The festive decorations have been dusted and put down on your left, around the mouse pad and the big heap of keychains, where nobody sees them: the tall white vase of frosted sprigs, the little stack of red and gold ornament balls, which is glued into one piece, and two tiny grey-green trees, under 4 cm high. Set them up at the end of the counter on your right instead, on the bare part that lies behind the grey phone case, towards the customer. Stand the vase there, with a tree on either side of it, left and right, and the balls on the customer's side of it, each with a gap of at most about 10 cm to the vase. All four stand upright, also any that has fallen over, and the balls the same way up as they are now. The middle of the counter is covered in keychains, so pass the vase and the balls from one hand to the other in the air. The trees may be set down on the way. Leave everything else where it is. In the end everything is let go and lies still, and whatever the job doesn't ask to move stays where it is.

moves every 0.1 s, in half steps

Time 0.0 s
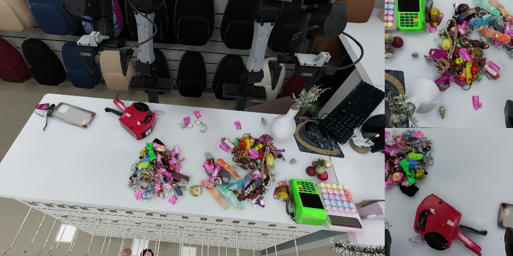C555 R445608373496587451400501510098 L582610361498588452400501506098

L494500504498496500494
L488502508494494502494
L472504520486484502486
L462498532476474500486
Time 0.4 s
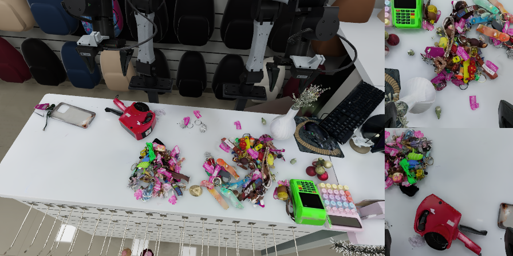C555 R445608373496587451400501510098 L580613362498588452400500505087

L467500540466462498486
L483502540458450499488
L508514536454440497491
L526520532452434495500
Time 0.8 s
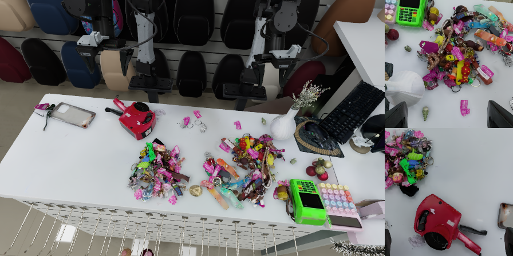C555 R445608373496587451400501510098 L572618373508579439401503490068

L542524523452434493500
L552524519450434491500
L562524513452436489500
L568526513452440487500
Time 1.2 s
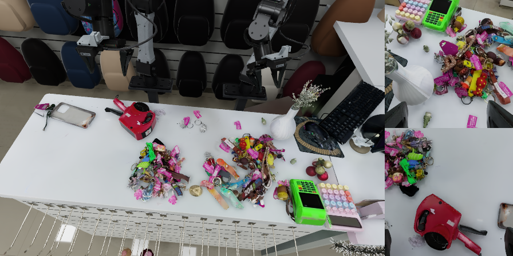C555 R445608373496587451400501510098 L576627377528565429406504466068

L574526511454442487500
L572528509456448485500
L564522507460454485500
L558516507462460484500
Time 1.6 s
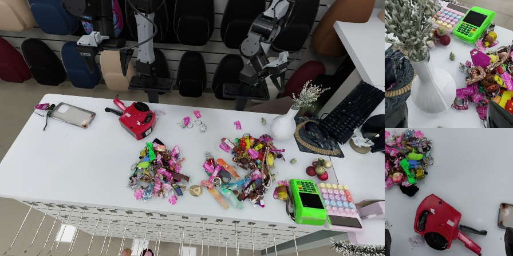C555 R445608373496587451400501510098 L585636379549550429416505446068

L544504505468470488500
L534496504474476490500
L522486502480484494500
L516484502486488494500
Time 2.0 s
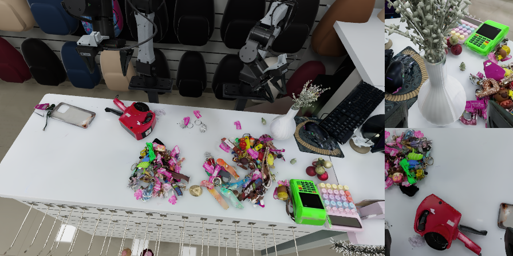C555 R445608373496587451400501510098 L588638379556542429421502439068

L512486504490492496500
L512488504494494496500
L510492506496494496500
L510492506496494496500
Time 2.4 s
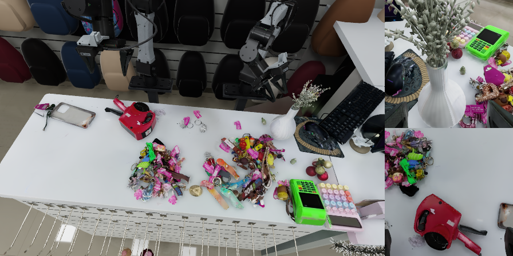C555 R445608373496587451400501510098 L589636379558539429422500437068

L508496506498496496500
L506498504
L504500504
hold
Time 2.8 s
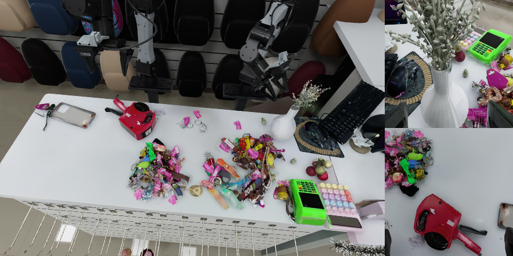C555 R445608373496587451400501510098 L590636380559538429423500436068

hold
hold
hold
hold
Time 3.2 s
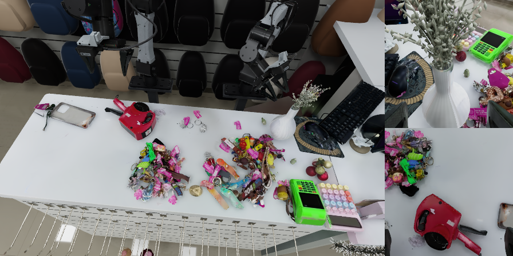C555 R445608373496587451400501510098 L590636380560538429423501436068

L504504496498498498500
L510508490496494496500
L520514480490490492500
L528514470484486488500
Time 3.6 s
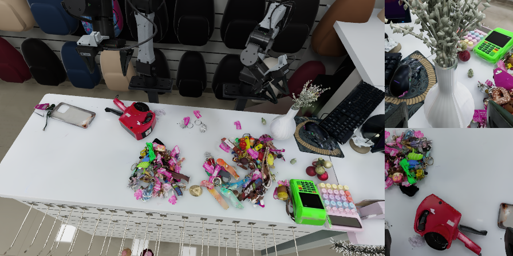C555 R445608373496587451400501510098 L591638380562537431425502434068

L532508462480484486500
L529496452478484484500
L529482448476486484500
L527480446476486484500
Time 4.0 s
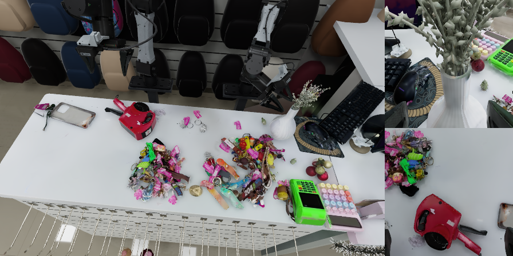C555 R445608373496587451400501510098 L598644375573527437434505425068

L525474452476488486500
L521468456476490486500
L514466468478496490493
L508468478480498494493
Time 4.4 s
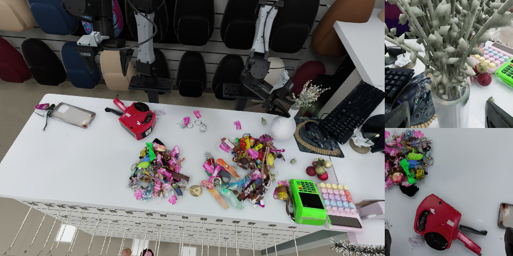C555 R445608373496587451400501510098 L602644370578519440438506421063

L502472486486502498486
L500476490488502500486
L500484492494502500486
L500488492494502500486
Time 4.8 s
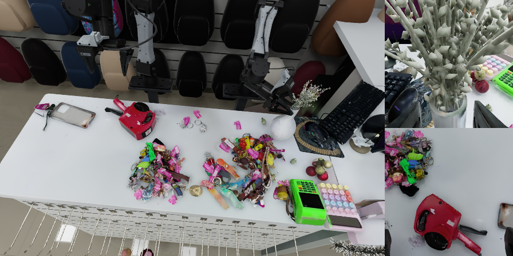C555 R445608373496587451400501510098 L602642369578516440439503421043

L500490494496502500486
L498494494498502500486
L498496494498502500486
L498494494496502502493
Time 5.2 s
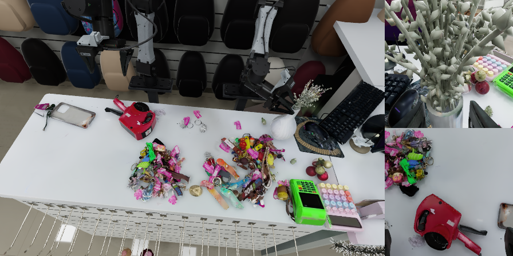C555 R445608373496587451400501510098 L602642369578516440439504421038

L498496496496502502493
L498496496496502502493
L498496498
L500496500
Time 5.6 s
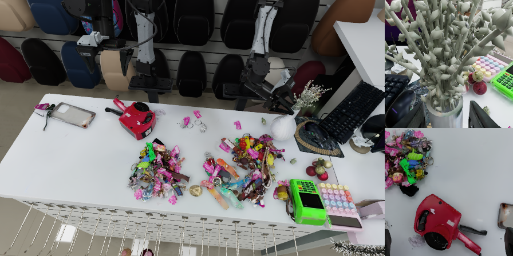C555 R445608373496587451400501510098 L602642368577516439438503422038

hold
hold
L500488500
R500500500500500504500 L500482500
L500458500500504500490
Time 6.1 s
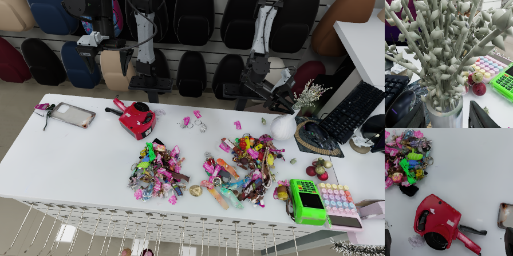C555 R445608373496587451400501510098 L602641368577515438437502422038

L500436498500508500490
L498402496500514500490
L496388496504518498490
L486398488510528496490
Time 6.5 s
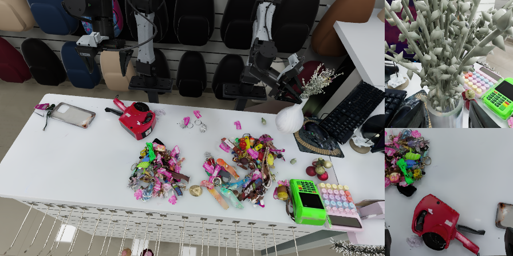C555 R444608373495587452401500510098 L602625368574512434434496425038

L476416480514536496490
L458444463516548494490
L441460449516558494490
R508500500496496500500 L425472437512568496490
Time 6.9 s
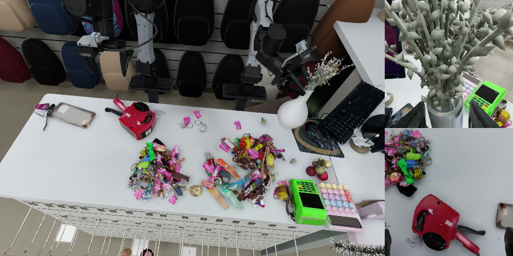C555 R445609372495587451400500510098 L598615364559514421420499440038

R514502498492492500500 L413474431506576496490
R530508490484480500500 L405474425504582498490
R544510481474470500500 L399470425500584498490
R564512471464458498495 L391460431494586500490
